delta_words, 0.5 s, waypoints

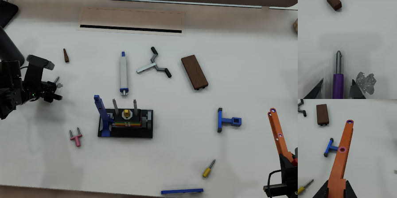R 294 556 121, -9 58 81, 99 -1 12, 18. L -314 748 395, 22 78 58, 94 0 -35, 31. Camera 765, 0 91 42, 100 0 0

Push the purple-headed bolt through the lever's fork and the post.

R right 0 tipaway 0 close 18 L down 2 tipaway 0 close 3
